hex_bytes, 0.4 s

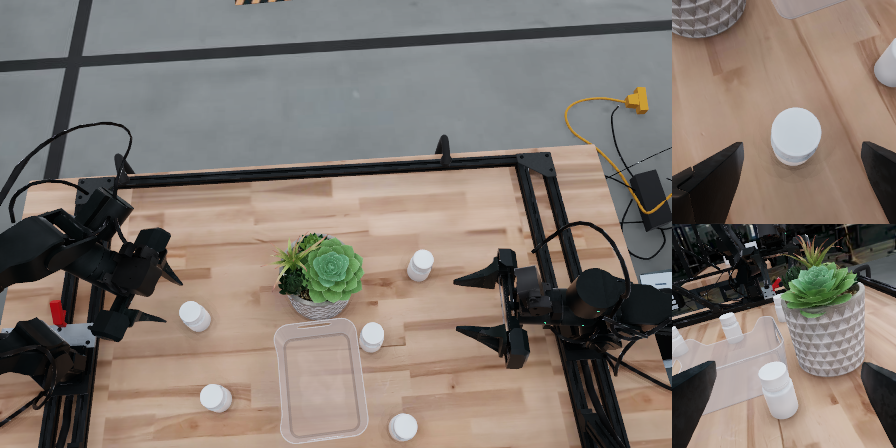R 201 801 214, -99 14 6, 9 24 97, 80. L -283 844 233, 59 79 -19, -29 -2 -96, 63. Camera 962, 0 91 41, 100 0 0

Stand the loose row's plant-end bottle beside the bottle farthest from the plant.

8008008008008008000007AF7ED8907DE75E842399
